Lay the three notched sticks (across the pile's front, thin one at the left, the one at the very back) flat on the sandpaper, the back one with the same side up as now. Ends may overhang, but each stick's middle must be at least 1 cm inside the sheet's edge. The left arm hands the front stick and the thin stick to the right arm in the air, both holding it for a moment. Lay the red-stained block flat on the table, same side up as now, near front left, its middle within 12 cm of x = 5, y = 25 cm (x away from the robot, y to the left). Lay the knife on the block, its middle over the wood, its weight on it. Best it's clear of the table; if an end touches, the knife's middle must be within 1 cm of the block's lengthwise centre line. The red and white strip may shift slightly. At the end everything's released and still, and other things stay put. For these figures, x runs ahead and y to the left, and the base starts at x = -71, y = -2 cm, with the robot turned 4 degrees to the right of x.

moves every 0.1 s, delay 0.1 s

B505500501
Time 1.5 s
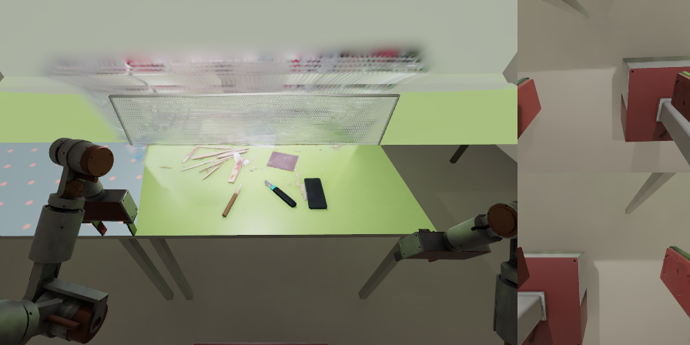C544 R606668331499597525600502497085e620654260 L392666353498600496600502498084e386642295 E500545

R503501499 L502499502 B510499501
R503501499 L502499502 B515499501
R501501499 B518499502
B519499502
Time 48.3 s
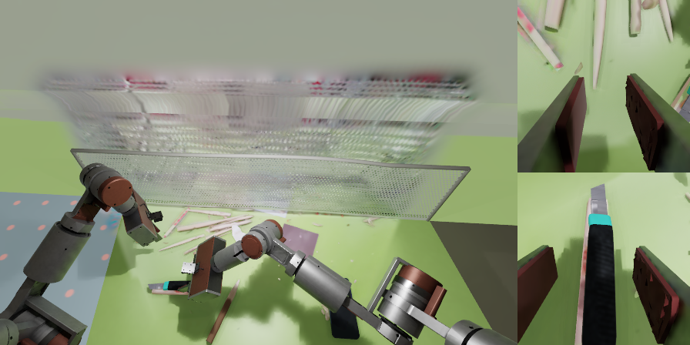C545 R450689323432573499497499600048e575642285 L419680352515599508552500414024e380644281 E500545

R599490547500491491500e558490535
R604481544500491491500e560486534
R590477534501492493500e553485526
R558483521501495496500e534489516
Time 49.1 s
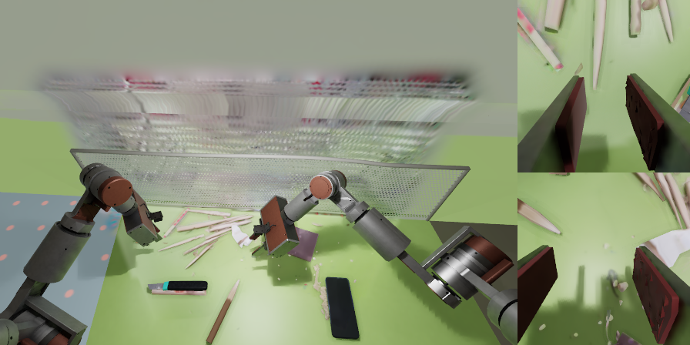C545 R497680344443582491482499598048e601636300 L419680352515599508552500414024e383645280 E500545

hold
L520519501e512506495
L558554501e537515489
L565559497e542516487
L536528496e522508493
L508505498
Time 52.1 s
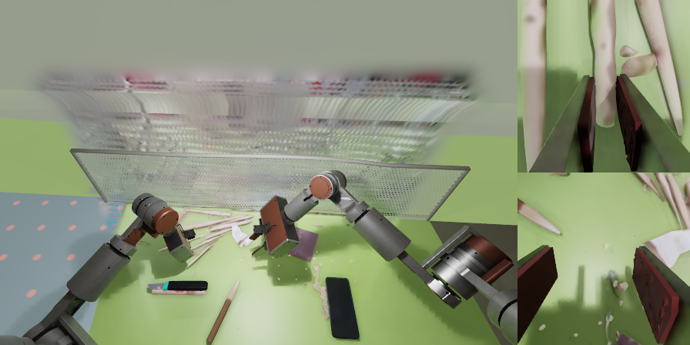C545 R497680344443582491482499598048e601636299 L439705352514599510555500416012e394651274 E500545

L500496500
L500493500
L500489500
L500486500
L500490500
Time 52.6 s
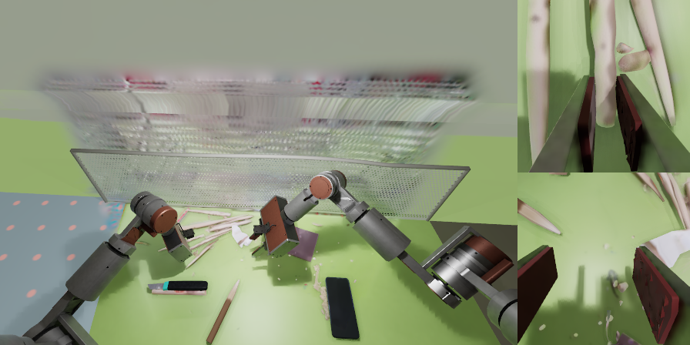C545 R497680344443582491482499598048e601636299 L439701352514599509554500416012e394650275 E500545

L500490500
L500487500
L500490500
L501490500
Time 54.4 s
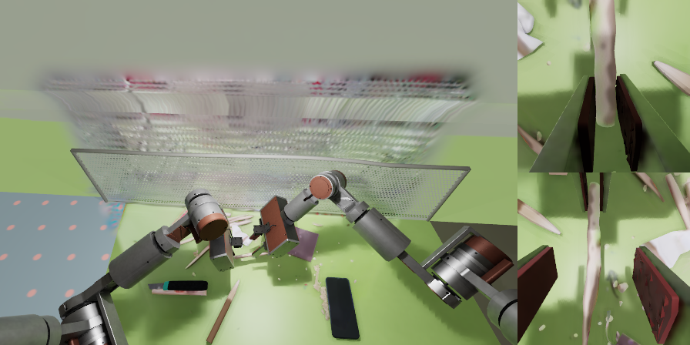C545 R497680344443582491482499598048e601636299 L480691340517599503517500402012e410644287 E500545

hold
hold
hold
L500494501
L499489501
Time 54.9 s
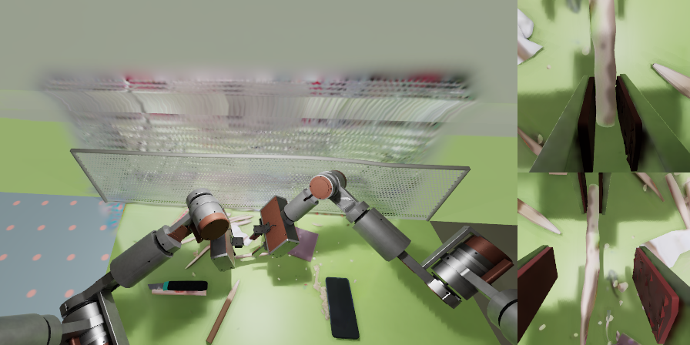C545 R497680344443582491482499598048e601636299 L480690340516599502517499402012e411644288 E500545

L500487502
L500487502
L500490501
L500490502e495494509
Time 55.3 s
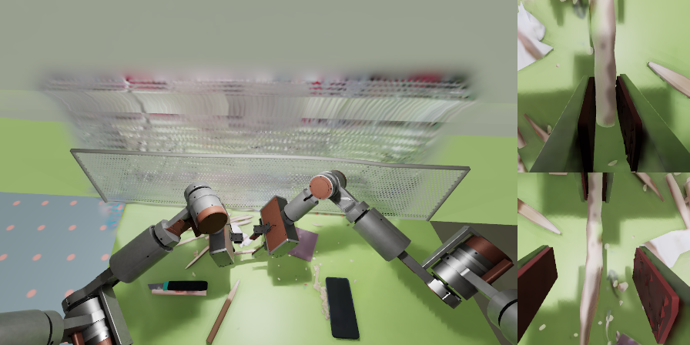C545 R497680344443582491482499598048e601636299 L480685340516599502517500401012e411642290 E500545

L500487502e495492511
L499490502
L500491502
L500490502
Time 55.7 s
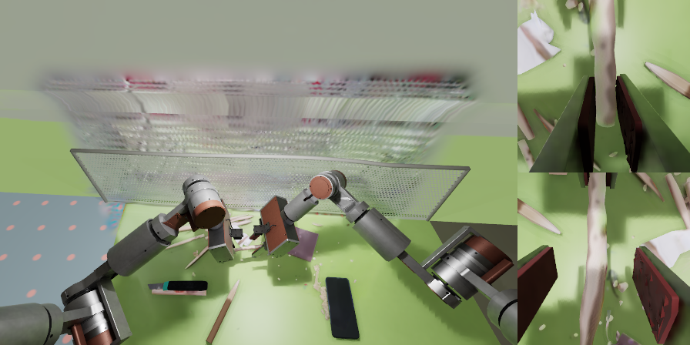C545 R497680344443582491482499598048e601636299 L480681341516599502517500401012e410640293 E500545

L500494501
hold
hold
hold
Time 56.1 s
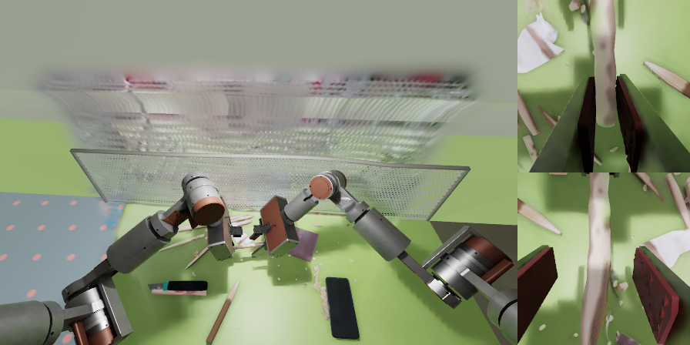C545 R497680344443582491482499598048e601636299 L480679342516599502517500401012e411640293 E500545

R500501499500500500460
R500500500500500500460
R500500500500500500472
R500500500500500500486
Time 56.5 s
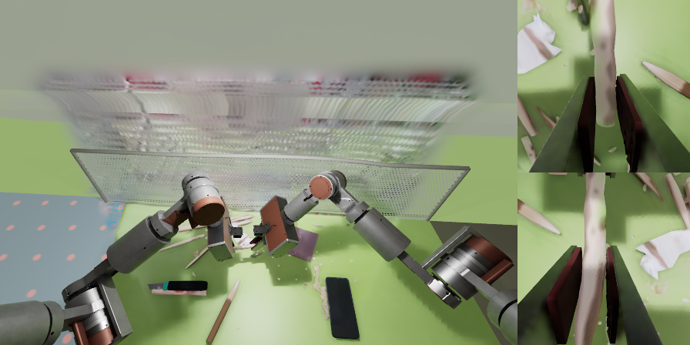C545 R497680344443582491482499598014e600636299 L480679341517599502517499401012e411640293 E500545

R500500500500500499487
R500500500500500500487
hold
hold
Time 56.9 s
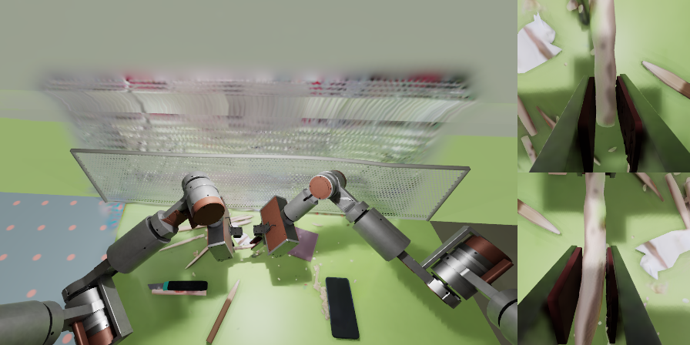C545 R497680344443582491482499598014e600636299 L480679341517599502517499401012e411640293 E500545

hold
hold
L500500500500500500515
L500500500500500500515
L500499500500500500507
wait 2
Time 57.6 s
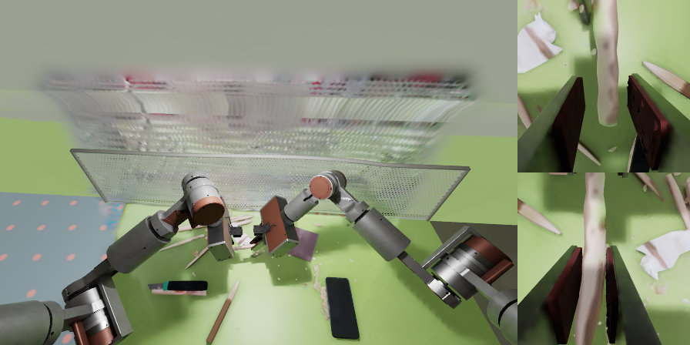C545 R497680344443582491482499598014e600636299 L480679341517599502517499402026e411639294 E500545

hold
L499496500
L498492500
L498489500
L498487499
L498489500
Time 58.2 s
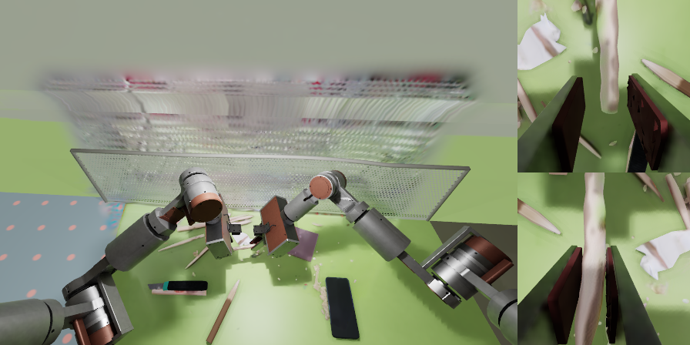C545 R497680344443582491482499598014e600636299 L479675341516599502517499402026e410638295 E500545

L498489500e494493508
L497487500e493492510
L497489500
L499495500
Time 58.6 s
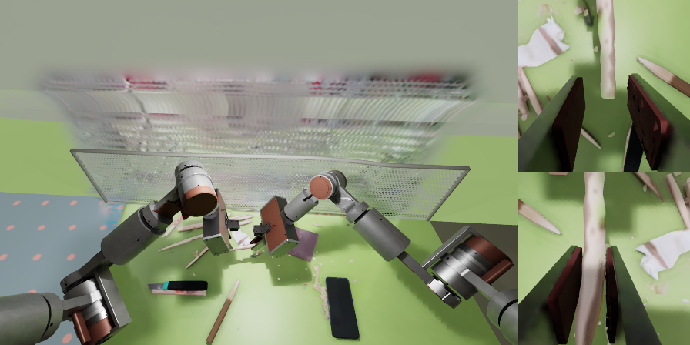C545 R497680344443582491482499598014e600636299 L478670341517599502518499402026e409636297 E500545

hold
hold
hold
R519507519499509500490e512504495
R567523558499530500490e540513481
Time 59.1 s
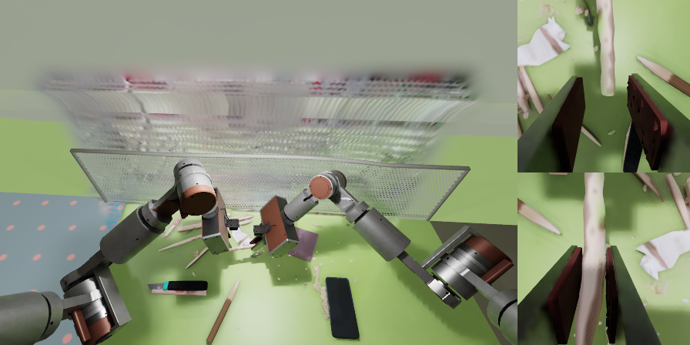C545 R497680345443581492484499599014e603637298 L478669341517599502518500402026e409636298 E500545

R611535580500544499490e560517468
R603529561501536499490e551512471
R549513524501515499490e524504486
R510502504
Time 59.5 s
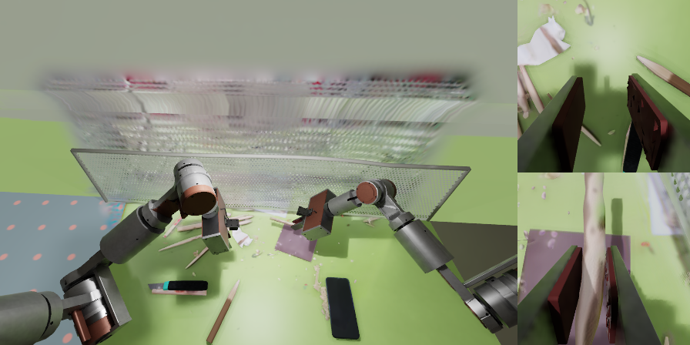C545 R533691371446582520533499594014e620641290 L478669341517599502517500402026e409636298 E500545

hold
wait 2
R501506500
R502512499
R501508499
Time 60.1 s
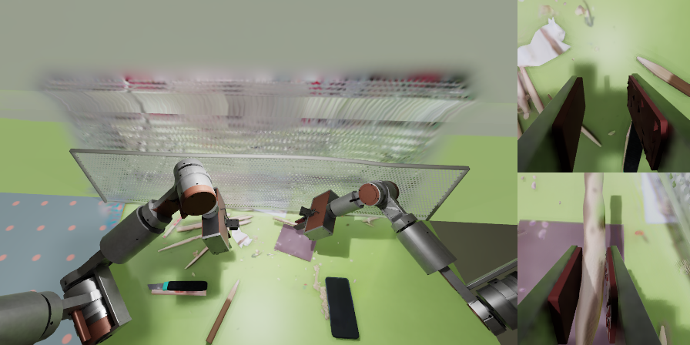C545 R534693371446582520534499594014e621642289 L478669341517599502517500402026e409636298 E500545

R501508500
R501511500
R500512499
R500512500
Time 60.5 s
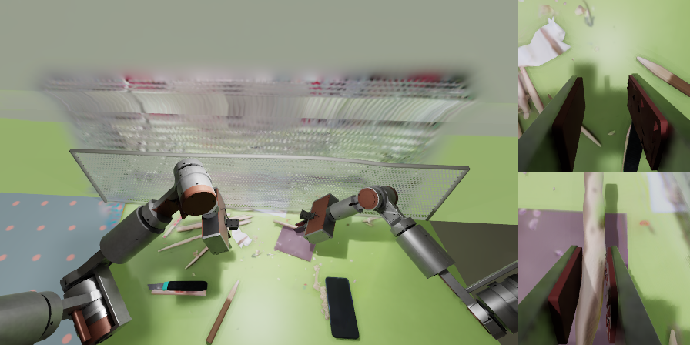C545 R535698371446582520534499594014e620643287 L478669341517599502517500402026e409636298 E500545

R500510500
R499508500
R499506500
R500504500
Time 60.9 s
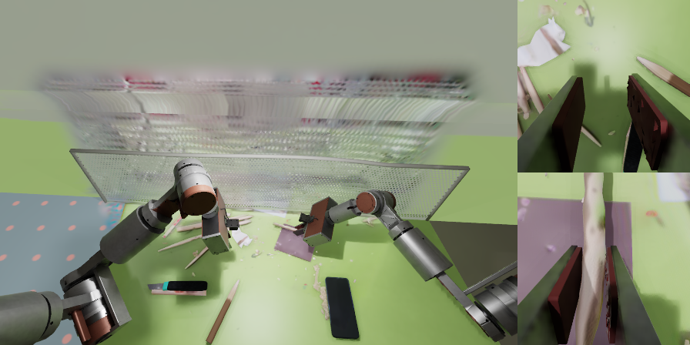C545 R535701371446582520534499594014e619644287 L478669341517599502517500402026e409636298 E500545

R500503500
hold
hold
hold
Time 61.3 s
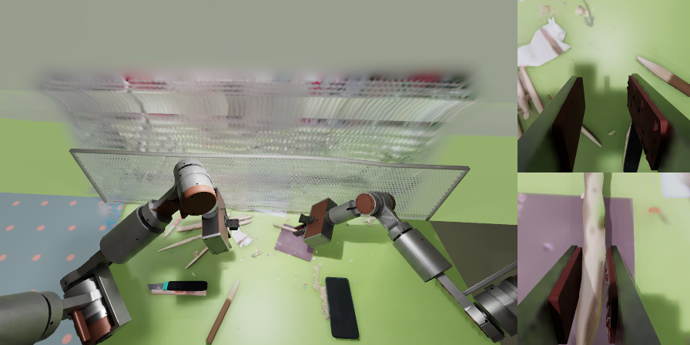C545 R535702371446582520534499594014e619644286 L478669341517599502517500402026e409636298 E500545

R500500500500500501514
R500500500499500501508
hold
hold
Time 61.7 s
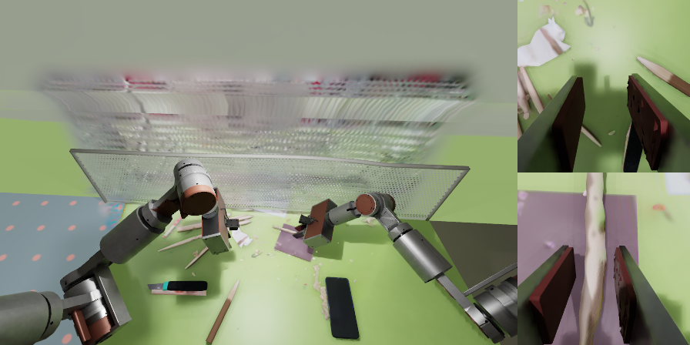C545 R535703370446582520534500594022e619644286 L478669341517599502517500402026e409636298 E500545

hold
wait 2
R501497499
R503495499
R505492498
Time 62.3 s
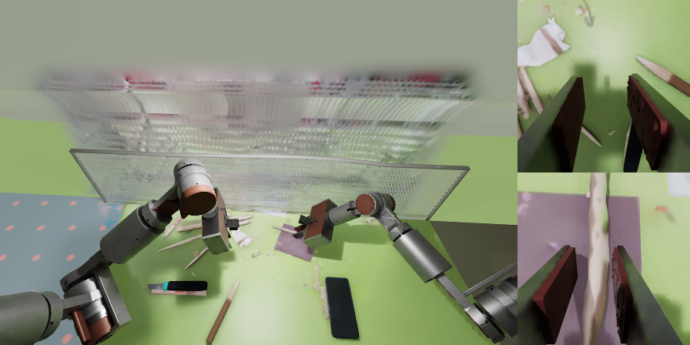C545 R535702370445582519533500594022e620644286 L478669341517599502517500402026e409636298 E500545

R506489498
R504493499
R502492500
R502488499
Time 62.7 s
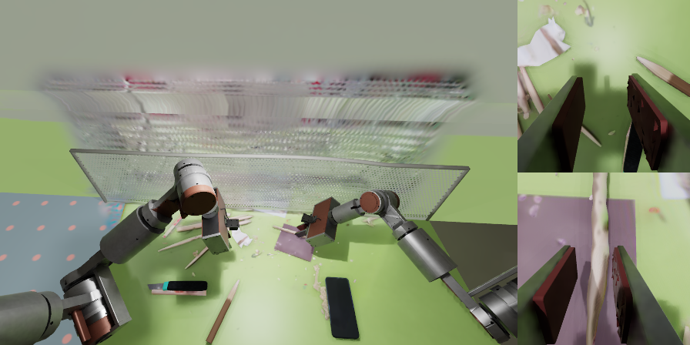C545 R536698369445582519533500594022e622643286 L478669341517599502517500402026e409636298 E500545

R501492500
R500492501500500500508
R500488500500500500508
R500492500
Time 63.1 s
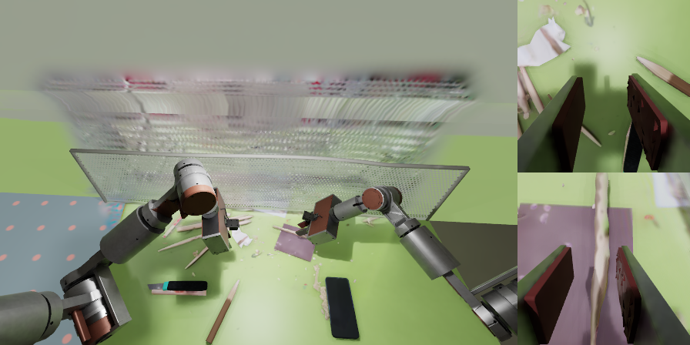C545 R537694369445582519533500594028e623643287 L478669341517599502517500402026e409636298 E500545

R500498501
hold
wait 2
L488509506499498499500e490504496
L455534521498493499500e466511486
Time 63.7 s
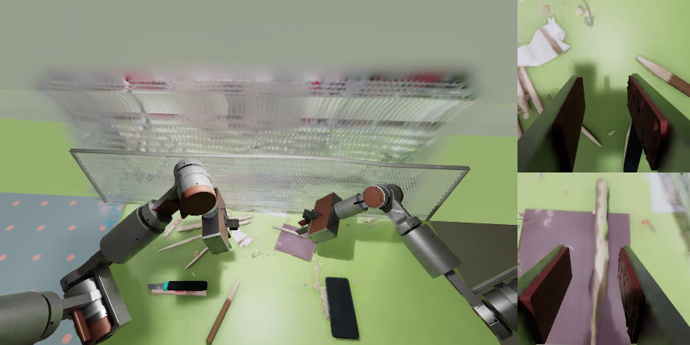C545 R537693369445581519533500594029e623642287 L477670342517599502518499402026e407637297 E500545

L415558535498487499500e441517475
L387565538500485500500e430515467
L383556530501486502500e435509467
L417534517501490502500e458503477
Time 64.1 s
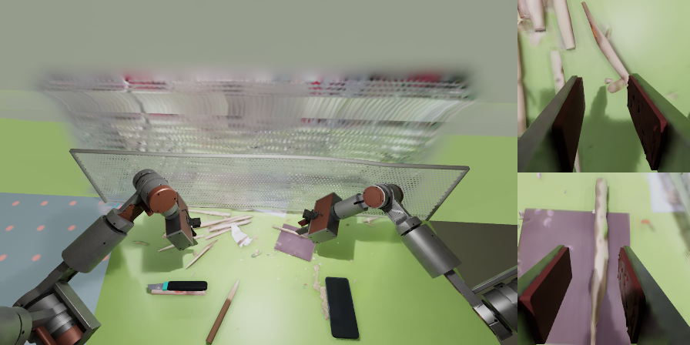C545 R536693369445581519533500594029e623642287 L433695357517598505537499407026e385642287 E500545

L464513506501496502500e483501490
L493502501
hold
hold
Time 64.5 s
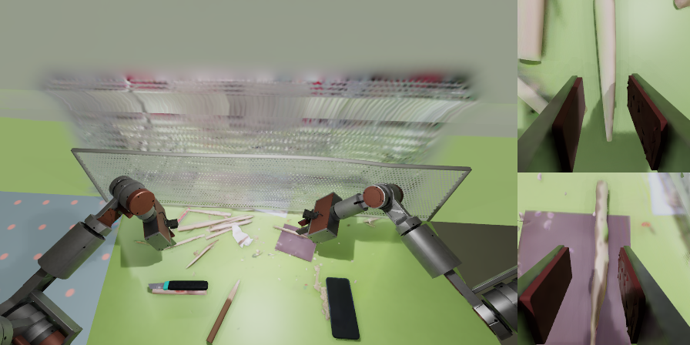C545 R537693369445581519533500594029e623642287 L425698359515599507540500408026e378642283 E500545

hold
L502504500e502502498
L506513499e507505496
L507514499e508505495
L503507499e504502498
hold
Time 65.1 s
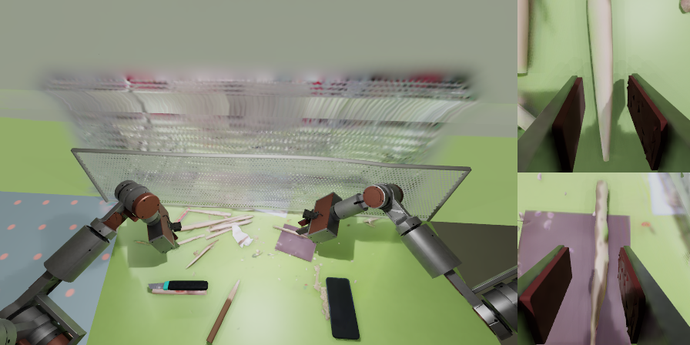C545 R537693369445581519533500594029e623642287 L427702358515599507540500408026e380644282 E500545

hold
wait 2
L501502501
L501505502500499499500
L500505502
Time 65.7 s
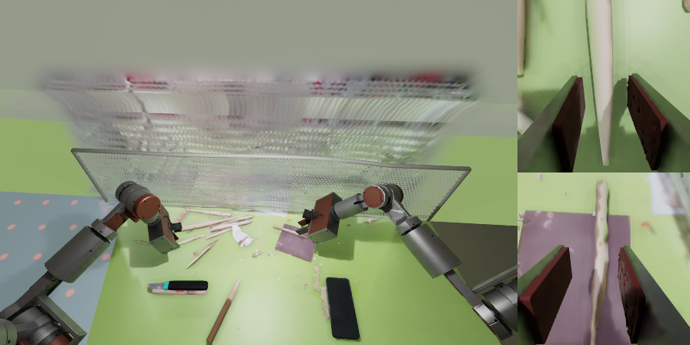C545 R537693369445581519533500594029e623642287 L427703359516599507540500409026e380644281 E500545

L500504500
L500503500
hold
hold
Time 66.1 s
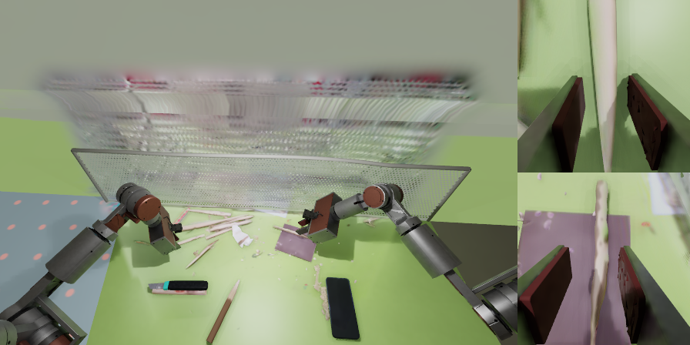C545 R537693369445581519533500594029e623642287 L427704359516598507541500409026e380644281 E500545

hold
L501500500500500500474
L501500500500500500474
L500500500500500500492
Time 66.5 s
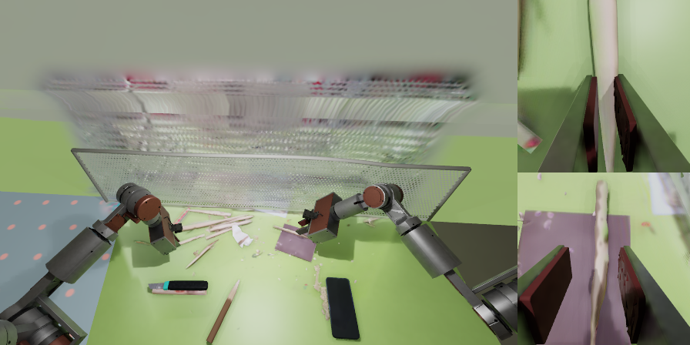C545 R537693369445581519533500594029e623642287 L427704359516598507541500409008e380644281 E500545

L500500500500500500492
L500500500500500500492
L500496500
L500492500
L500489500
L500488500
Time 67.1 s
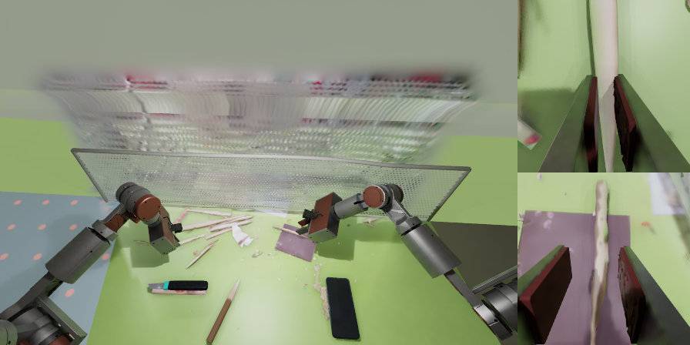C545 R537693369445581519533500594029e623642287 L427702358516598507540499409008e380644281 E500545

L500490500
L500490500
L500487500
L500490500
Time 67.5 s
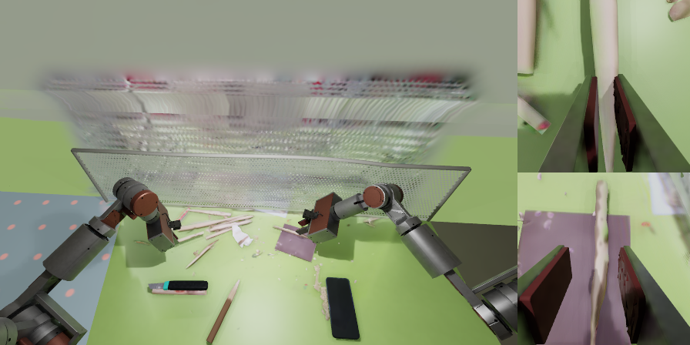C545 R537693369445581519533500594029e623642287 L427697358516598507540500409008e380643283 E500545

L500490500
L499488500
L500490501
L500496500
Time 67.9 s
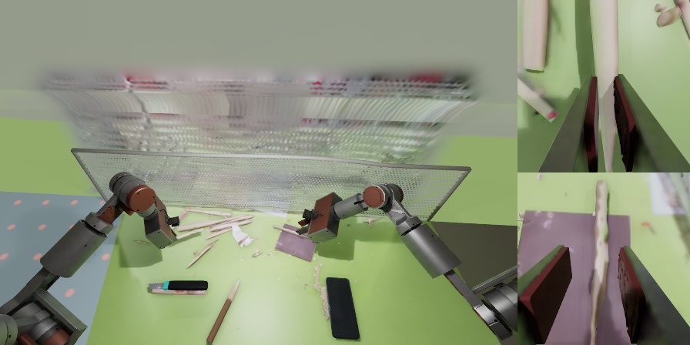C545 R537693369445581519533500594029e623642287 L427693358516599507540500409008e380642284 E500545

hold
hold
hold
R470493486500491500500e486498509
R409476453500470501500e455490527
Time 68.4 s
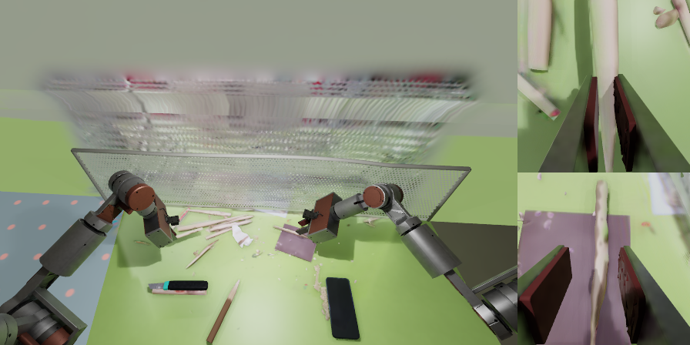C545 R533692367445582517529500596029e617641290 L427693359516598507540500408008e380642284 E500545

R376461425500456500500e432482538
R405466434501464499500e442482529
R461484469501484500500e475491512
R493496495
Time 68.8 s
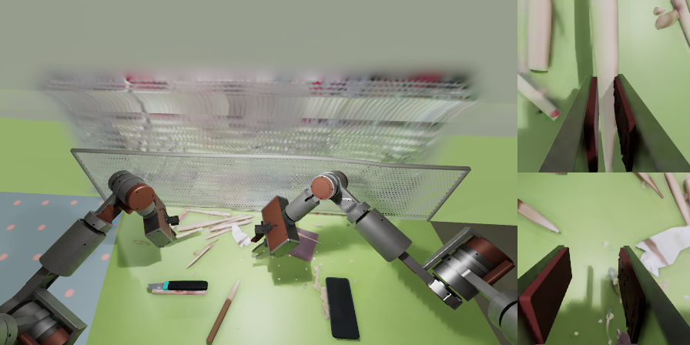C545 R495679343443581490481499598029e601636299 L427693358516598507541500409008e380642284 E500545

hold
hold
hold
L517502496499502500492e509501503
L558505482498507500492e532505506
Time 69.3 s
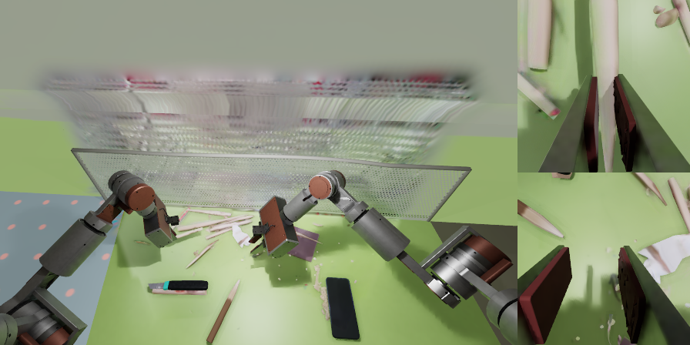C545 R496680343443581490482499598029e600636300 L429693358516599506540499408008e385643285 E500545

L598504467498513500492e555507507
L615497459500515500492e566505506
L605489460502514500492e563501504
L569488473502510500492e543499502
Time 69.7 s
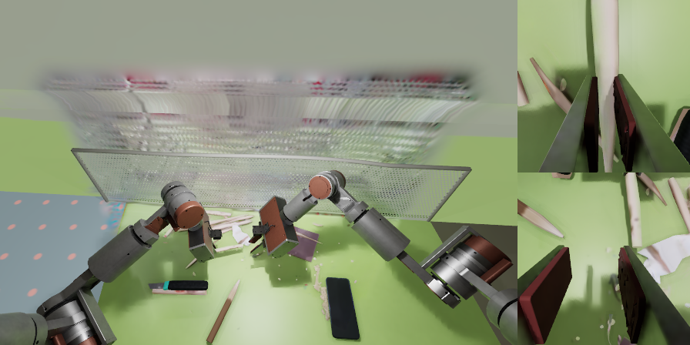C545 R496680343443581490482499598029e600636300 L468692345517599502523498403008e401644287 E500545

L528493489501504500492e518499501
L506498498
hold
hold
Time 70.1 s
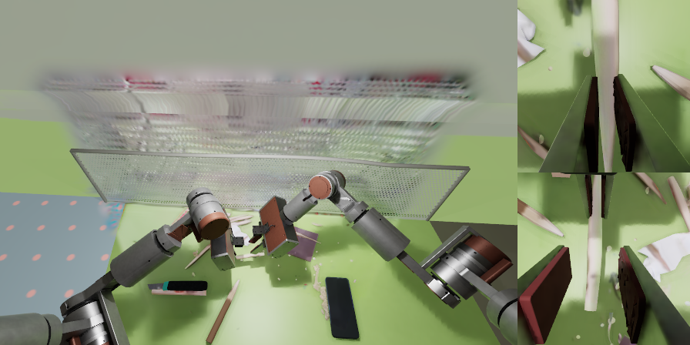C545 R496680343443581490482499598029e600636300 L480690340517599503518500402008e411644288 E500545

hold
L500494501
L500489501
L499487501
L500486502
L500490502
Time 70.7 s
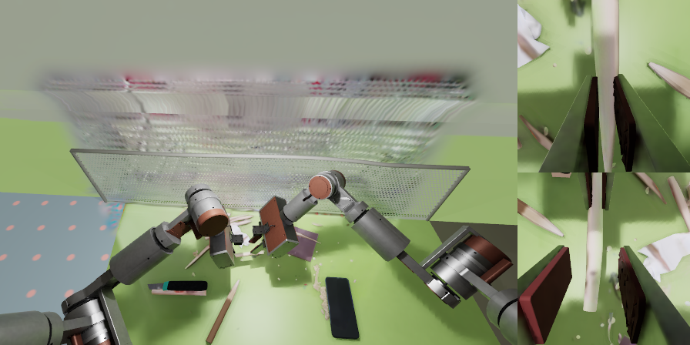C545 R496680343443581490482499598029e600636300 L480686340516599503518500402008e411643289 E500545

L500490501e495494508
L500487501e494493510
L499490502
L500491502
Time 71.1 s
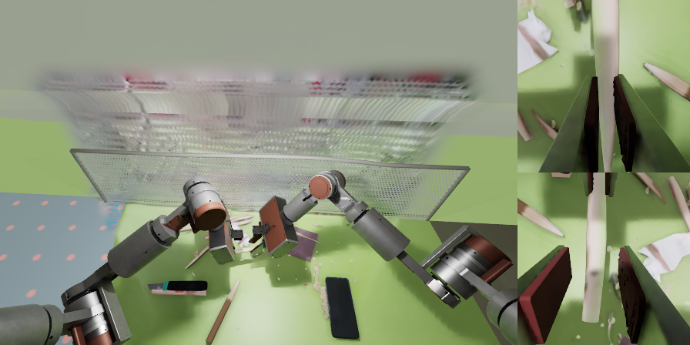C545 R496680343443581490482499598029e600636300 L480681341516599503518500402008e410641292 E500545

L500490501
L500494501
hold
hold
